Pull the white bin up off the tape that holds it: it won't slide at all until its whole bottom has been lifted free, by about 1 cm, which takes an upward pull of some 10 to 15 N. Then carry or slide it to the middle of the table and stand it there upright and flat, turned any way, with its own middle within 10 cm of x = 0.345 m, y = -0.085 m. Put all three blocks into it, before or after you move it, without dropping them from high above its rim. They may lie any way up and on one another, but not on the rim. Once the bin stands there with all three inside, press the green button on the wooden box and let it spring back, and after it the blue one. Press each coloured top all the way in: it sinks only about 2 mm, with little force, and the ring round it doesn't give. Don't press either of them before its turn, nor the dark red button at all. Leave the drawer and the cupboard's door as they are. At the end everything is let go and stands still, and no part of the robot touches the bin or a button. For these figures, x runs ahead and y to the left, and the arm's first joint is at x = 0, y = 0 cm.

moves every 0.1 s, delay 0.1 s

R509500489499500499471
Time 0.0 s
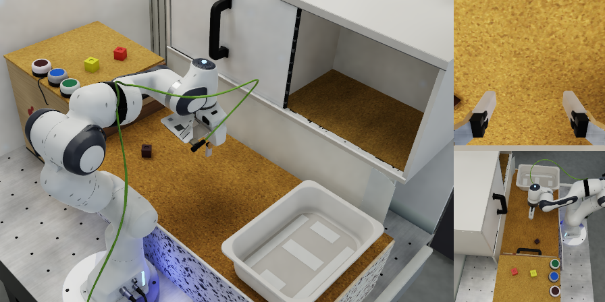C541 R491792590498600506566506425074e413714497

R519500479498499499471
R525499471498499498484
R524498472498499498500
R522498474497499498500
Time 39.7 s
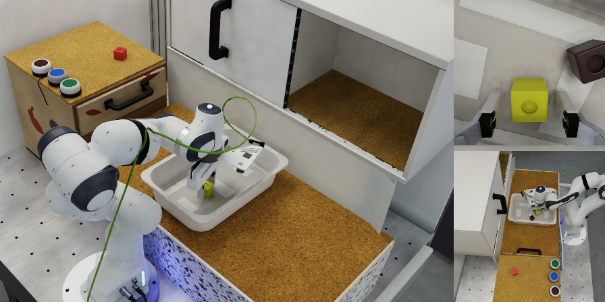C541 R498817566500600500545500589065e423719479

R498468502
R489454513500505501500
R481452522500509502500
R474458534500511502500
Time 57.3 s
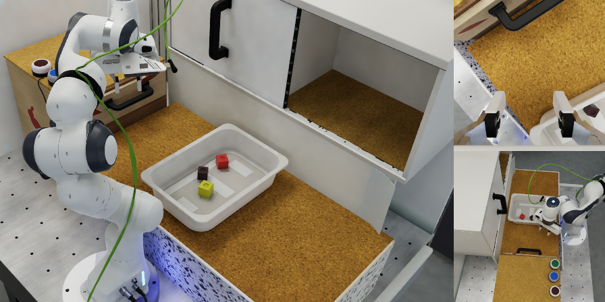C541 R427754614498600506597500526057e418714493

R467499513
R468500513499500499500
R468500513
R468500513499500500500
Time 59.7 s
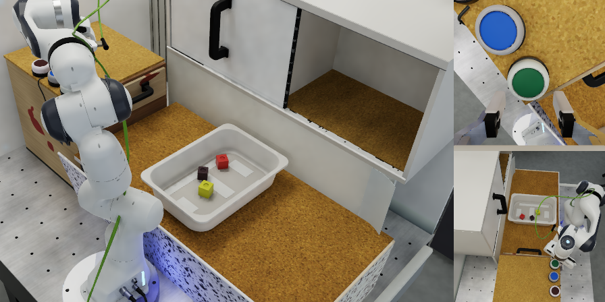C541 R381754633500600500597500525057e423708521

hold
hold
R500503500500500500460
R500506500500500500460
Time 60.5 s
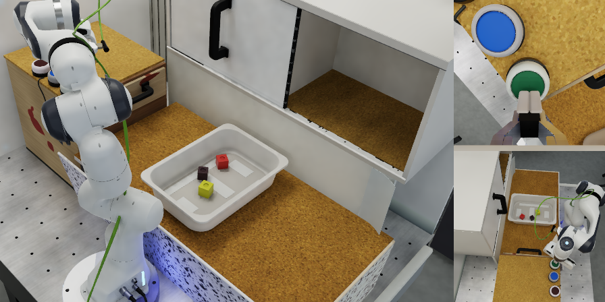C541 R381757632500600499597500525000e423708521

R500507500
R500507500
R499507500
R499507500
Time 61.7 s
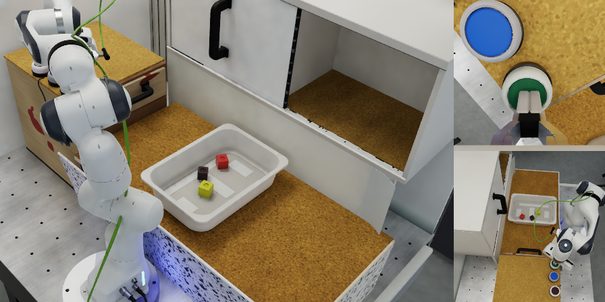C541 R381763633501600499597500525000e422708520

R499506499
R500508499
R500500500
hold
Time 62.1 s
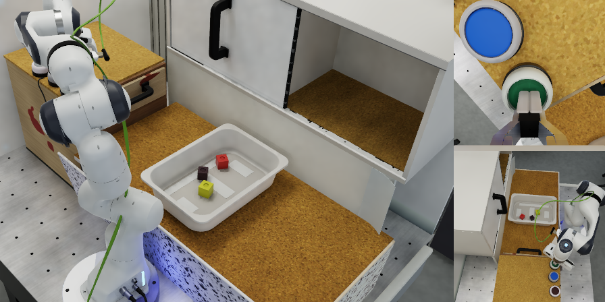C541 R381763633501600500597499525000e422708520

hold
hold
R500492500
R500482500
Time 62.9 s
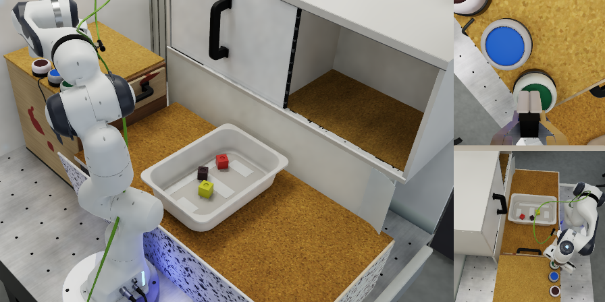C541 R375758640500600499597501525000e425709531

R486499515
R487500510
R491502509
R493503508
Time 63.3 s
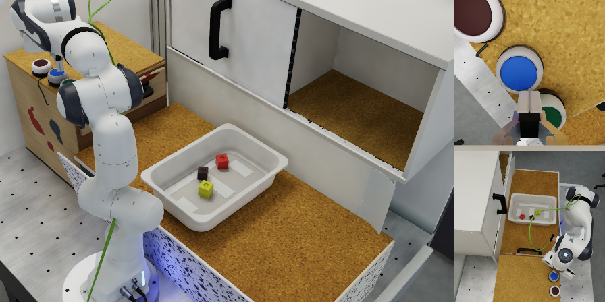C541 R371759644500600499597500525000e428710540

R494501507
R494501505
R495502505
R495503505
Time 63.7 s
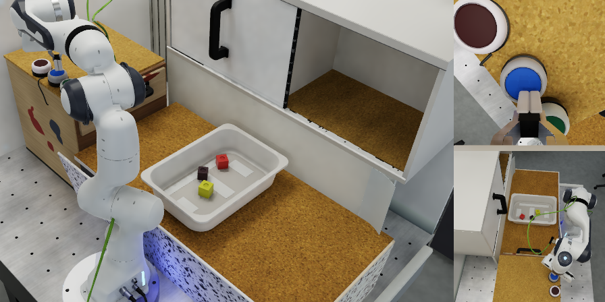C541 R369759647500600500597500525000e429711545

R494503505
R496501503
R498500501
hold
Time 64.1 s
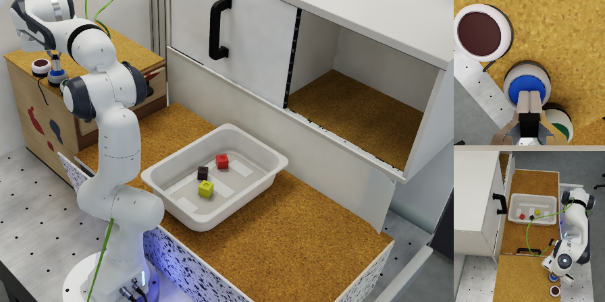C541 R367760648500600499597500525000e429712547

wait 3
R500503500501500499500
R500505499
R500507499
R500506500
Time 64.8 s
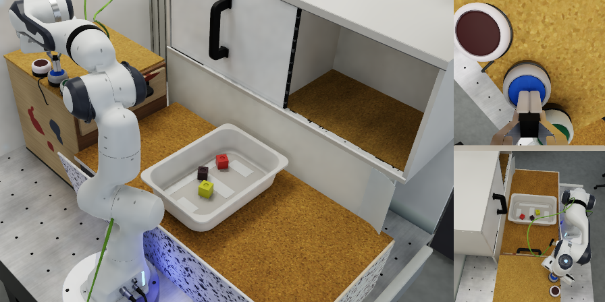C541 R367762648501600500597499525000e429712546

R500506501
R500506501
R500506500
R500505500
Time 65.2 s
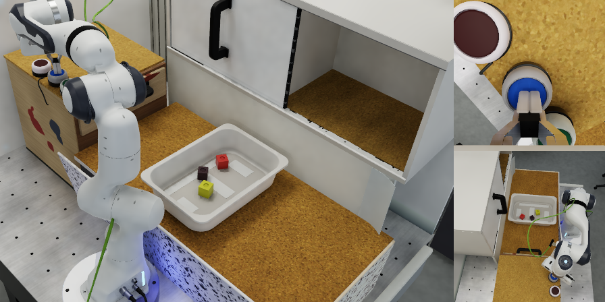C541 R367764648501600500597499525000e429711546

R500506500
R500508500
R500500500
hold
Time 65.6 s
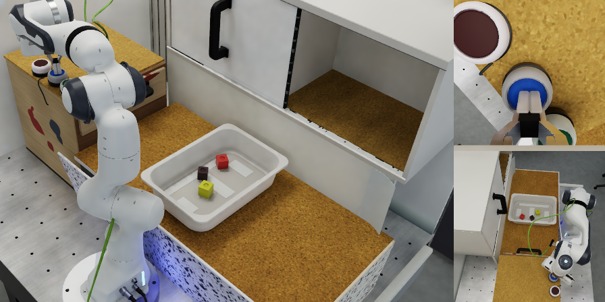C541 R367764648501600501597499525000e429711546

hold
hold
R499488500
R499475500
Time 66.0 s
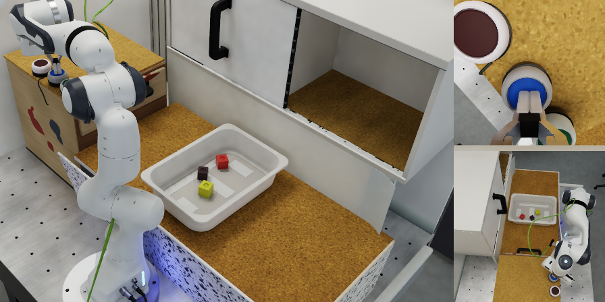C541 R367763648501600501597499525000e429711546

R500478500
R501493500
R500505501
R500502502
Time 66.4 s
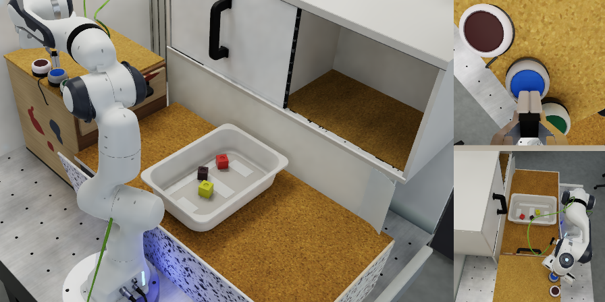C541 R367757648501600500597499525000e429712547

hold
hold
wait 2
R505487498501500500540
R510475496501500500540
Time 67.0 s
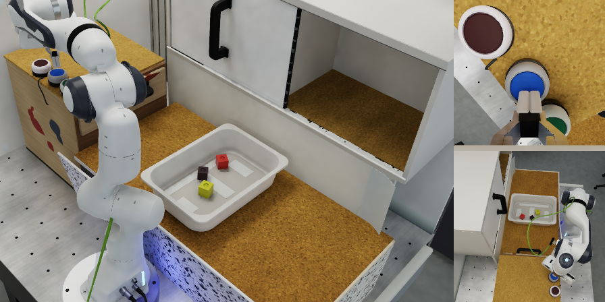C541 R368754648501600501597499525020e429711546

R518472492500500500540
R522480490499500500540
R521489493499500500535
R517489493500500500520
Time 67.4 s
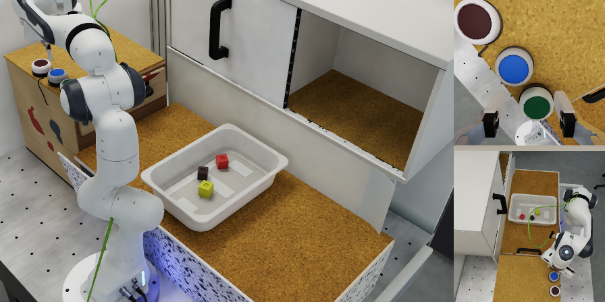C541 R376747645502600501597498524074e429710542

R513490493500499500506
R513491494
R512494495
R511494496
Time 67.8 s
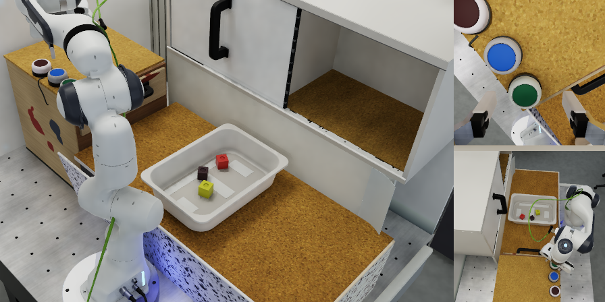C541 R381742642502600501597498525080e428709537

R506497497
R502499499
hold
hold
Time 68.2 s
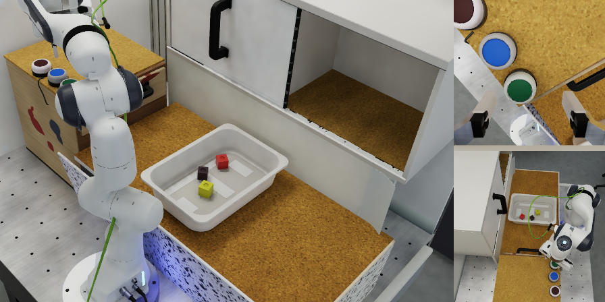C541 R382742642502600501597498525080e428709536

hold
hold
hold
hold
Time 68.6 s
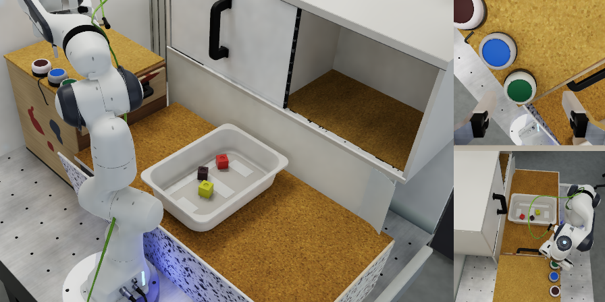C541 R382742642502600501597498525080e428709536

hold
hold
hold
hold
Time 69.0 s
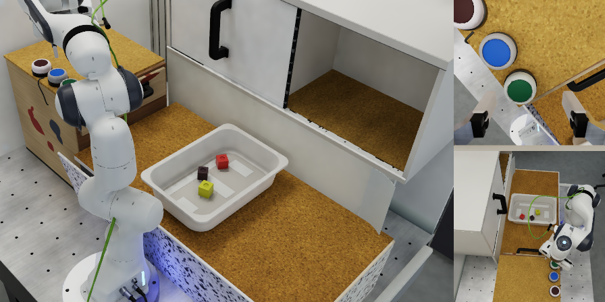C541 R382742642502600501597498525080e428709536

hold
hold
hold
hold
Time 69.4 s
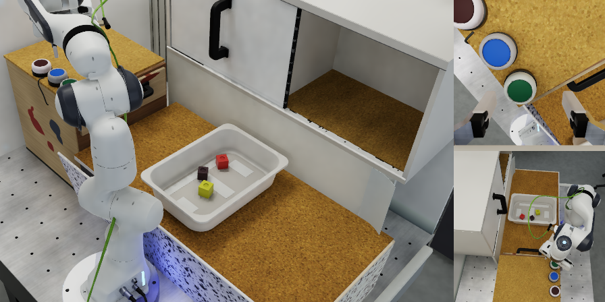C541 R382742642502600501597498525080e428709536

done
